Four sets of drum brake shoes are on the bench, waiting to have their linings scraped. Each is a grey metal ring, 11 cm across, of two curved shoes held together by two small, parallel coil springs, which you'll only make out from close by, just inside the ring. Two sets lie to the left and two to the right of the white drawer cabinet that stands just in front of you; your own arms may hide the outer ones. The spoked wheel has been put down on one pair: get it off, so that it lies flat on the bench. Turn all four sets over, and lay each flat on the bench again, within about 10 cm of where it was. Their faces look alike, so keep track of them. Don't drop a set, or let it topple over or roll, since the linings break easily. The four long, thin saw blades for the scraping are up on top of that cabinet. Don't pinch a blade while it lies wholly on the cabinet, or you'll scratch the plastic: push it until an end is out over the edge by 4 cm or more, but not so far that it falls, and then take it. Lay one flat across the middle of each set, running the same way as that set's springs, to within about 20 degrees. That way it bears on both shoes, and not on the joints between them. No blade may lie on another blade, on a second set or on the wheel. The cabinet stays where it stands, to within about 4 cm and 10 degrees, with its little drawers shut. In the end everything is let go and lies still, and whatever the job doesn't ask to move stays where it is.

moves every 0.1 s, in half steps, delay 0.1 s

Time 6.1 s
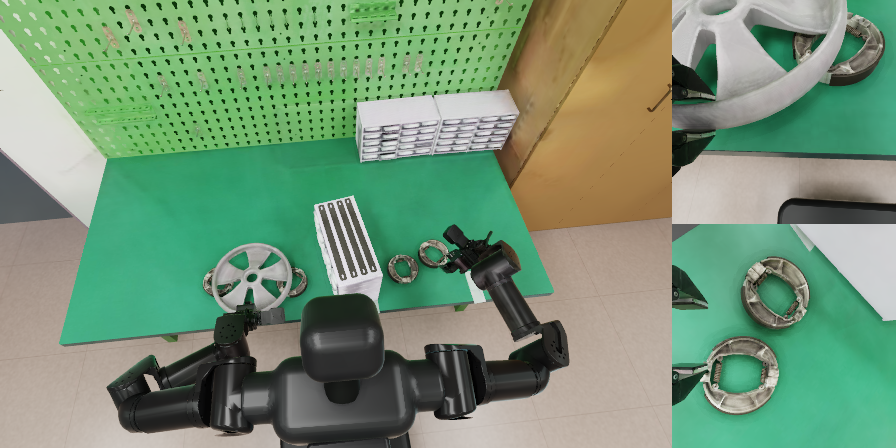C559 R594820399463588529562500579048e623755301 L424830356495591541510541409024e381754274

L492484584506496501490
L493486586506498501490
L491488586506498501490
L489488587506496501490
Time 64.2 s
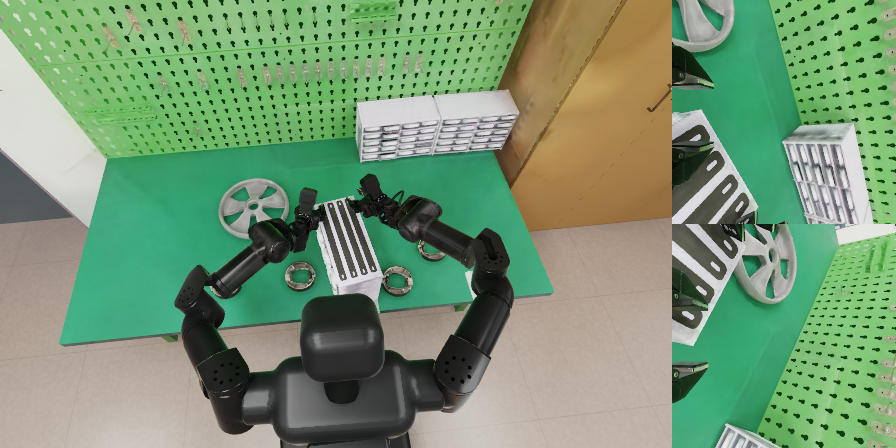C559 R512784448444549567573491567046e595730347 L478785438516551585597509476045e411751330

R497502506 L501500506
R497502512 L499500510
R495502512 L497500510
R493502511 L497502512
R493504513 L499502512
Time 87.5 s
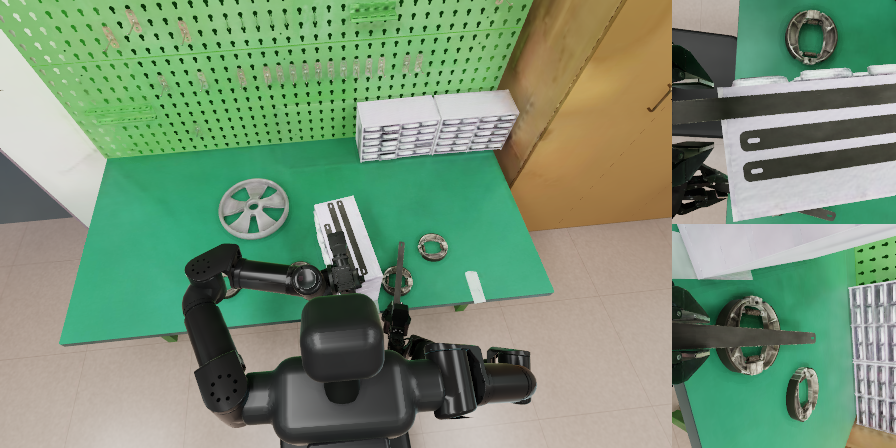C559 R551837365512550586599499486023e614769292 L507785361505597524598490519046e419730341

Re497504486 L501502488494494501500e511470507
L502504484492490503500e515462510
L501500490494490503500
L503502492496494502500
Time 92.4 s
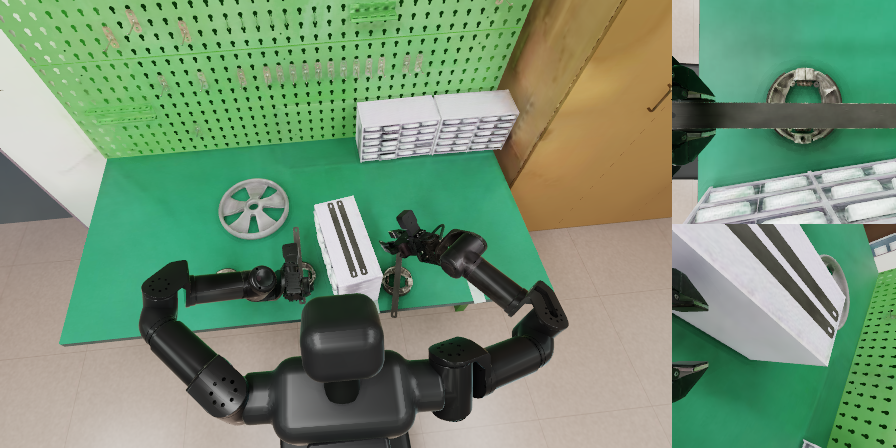C559 R539795411441564549567504574045e621742318 L468817367505598519599493513023e393727324

R478460538500488500500 L486544501498502500490e502526496
R474470536498492498500 L494536499e504524498
R462474538494488497500 L498538504
R449460549498484500500 L498546502
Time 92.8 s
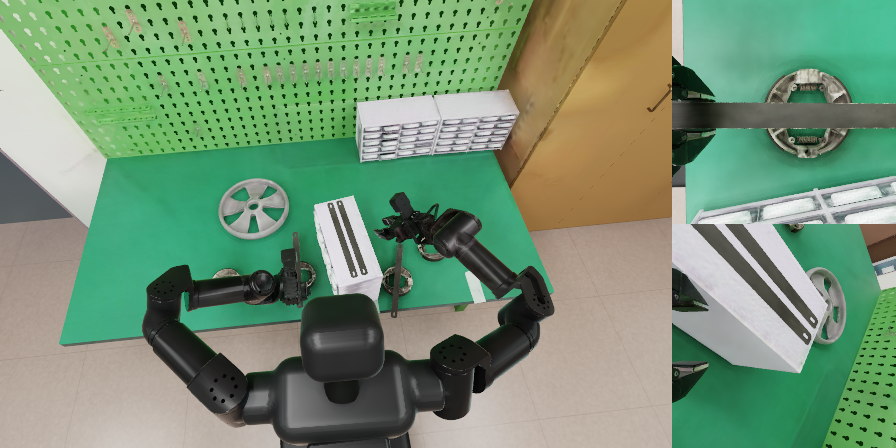C559 R533788419438566541559505581045e614741328 L465827367505598518599493512023e394732324

R468472535498490500500 L498530500
R465482533498494500500 L498526498498500500490
R454488538498492500500 L500528502
R440484540498490500500 L500534500
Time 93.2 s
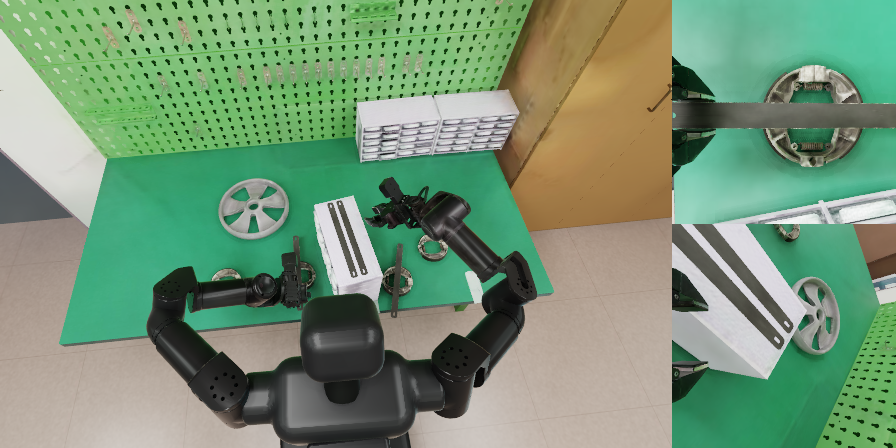C559 R525783426435567535552506585045e605740338 L465834367505598518599493511023e395735325

R463490528498494500500 L502522500
R459494528498496500500 L500508502
R450502535500496500500 L502500504
R432498535500492502500
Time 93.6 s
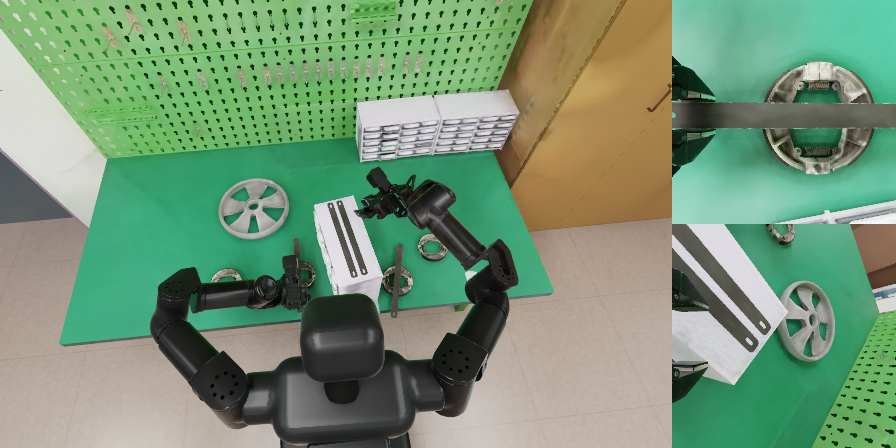C559 R515781433433568531548507587045e595738345 L465838367505598517599493511023e397737325

R460500522
R462502522
R461506524498498500500
R454506519
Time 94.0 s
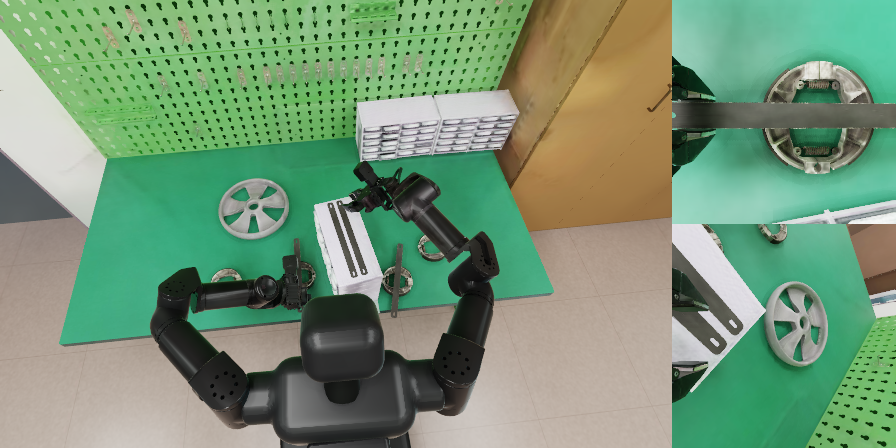C559 R505781438432567529545507589045e584737350 L465838367505598517599493511023e397737325

R466504519500498500500
R476504514
R483508508
R487512507
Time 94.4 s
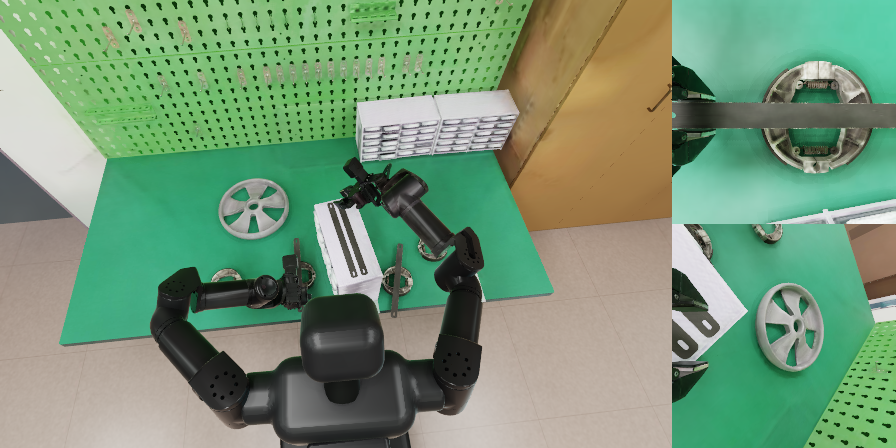C559 R499782442432567528544507590045e576736353 L465837367505598517599493512023e397736326

R487514505
R490514503
R490512503
R490512503
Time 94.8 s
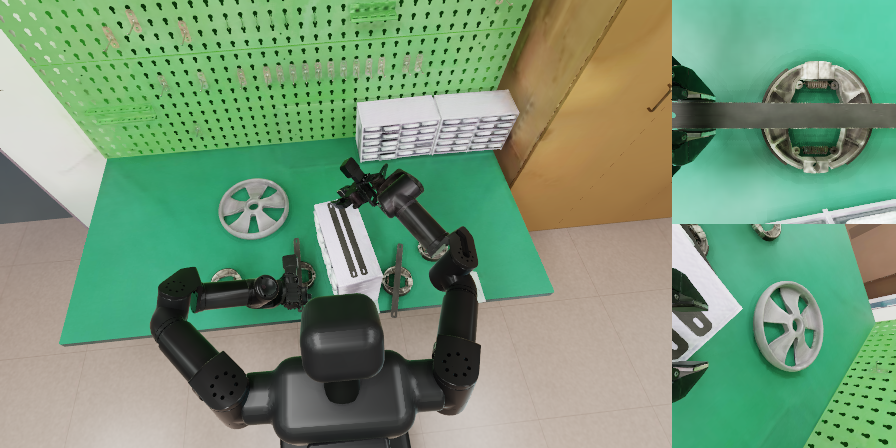C559 R496784443432567528544507590045e573736354 L465837367505598517599493512023e397736326

R490512501
R494510499
R498506500
R500506498
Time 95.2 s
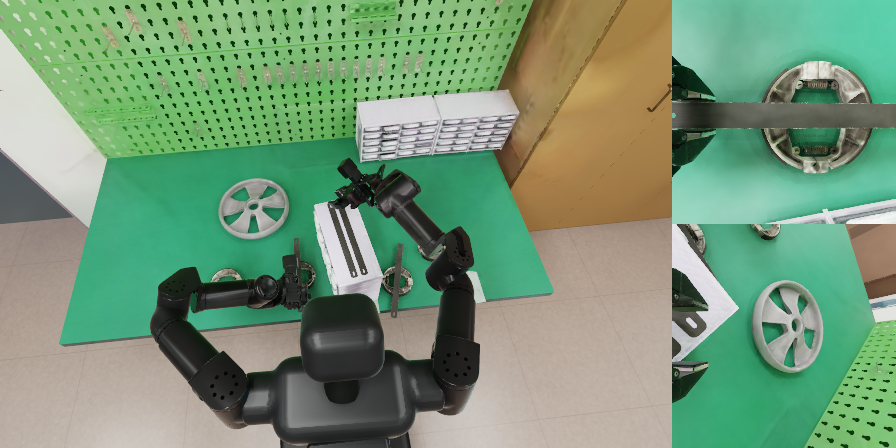C559 R495785444432567528544507590045e571736354 L465837367505598517599493512023e397736326

R500504498
R500504498
R500504498
R500504498
hold
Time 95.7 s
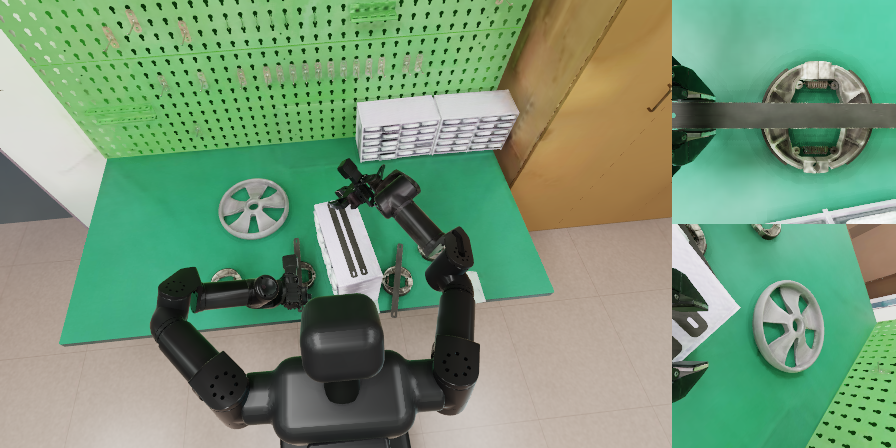C559 R495785443432568528544507590045e571736354 L465837367505598517599493512023e397736326

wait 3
R500508498 L500508500500502500490
R500514498 L502514500
R500514498 L502520498
R502512500 L504522496
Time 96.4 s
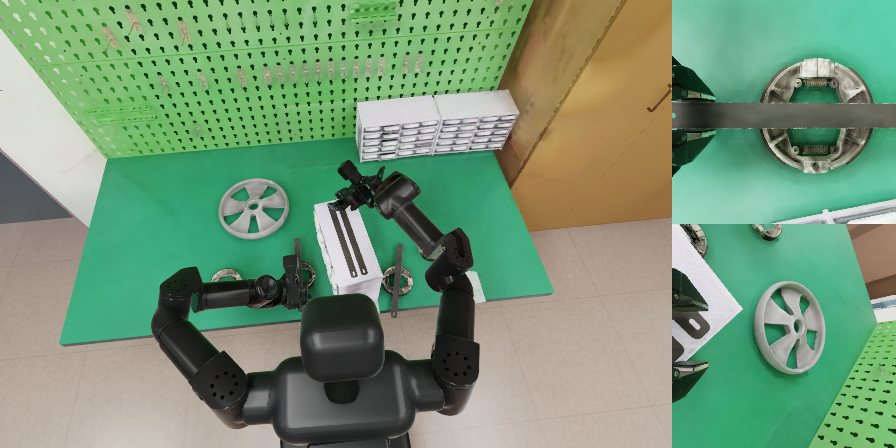C559 R494787443432567528544508590045e571737354 L465839368506598518599492511023e397737326

R502512500 L502514496500502500524
R502512500 L500506496500502500524
R502512496 L498502498500500502520
R505514492 L498502498500500502506
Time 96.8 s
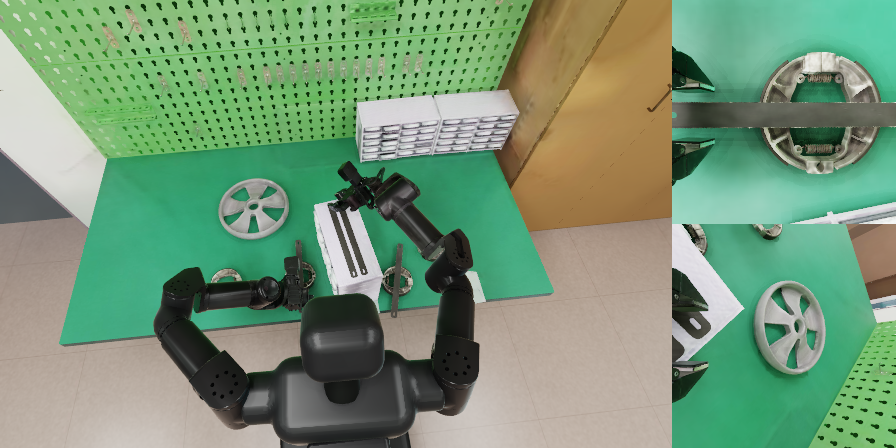C559 R494788443431567528544507590045e571738353 L466841367506598518599493510042e398738326

R508514483
R510514477
R513514475 L500480498
R515514475 L500458498502502498500
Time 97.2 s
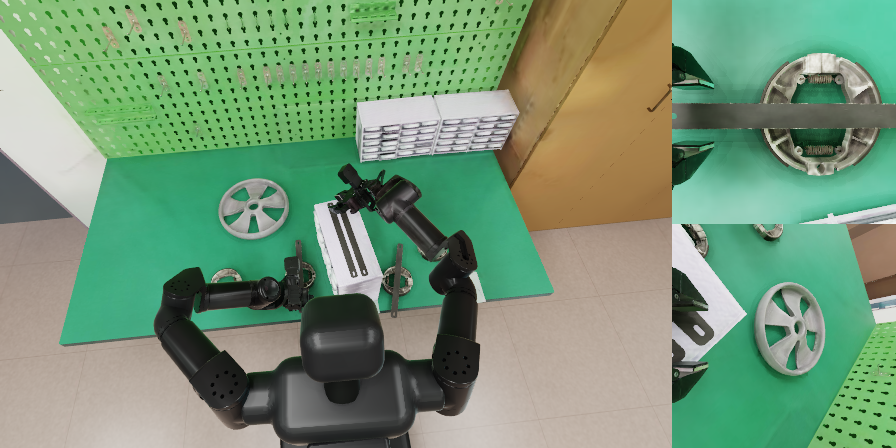C559 R494788441431567529544506590045e574739352 L466841367505598517599493510045e398738326

R515514475 L504442517506508497500
R515514475 L507440529509512495500
R513514475 L509440545513516493500
R512514477 L511440553517518494500
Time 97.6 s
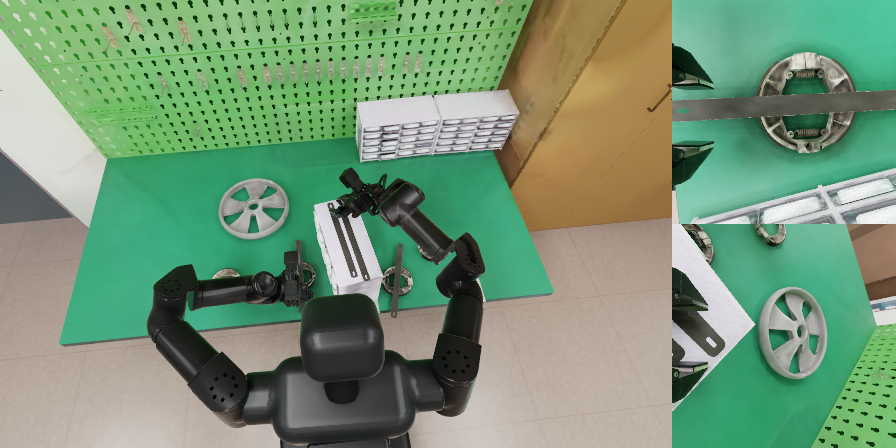C559 R496788437431567529544506590045e579741351 L467831370509597520599490503045e395733325

R510514483 L504460539512510497500e494490497
R510514483 L504462539511512495500e494492495
R512514479 L510456543513518493500
R512514483 L504460541513512495500
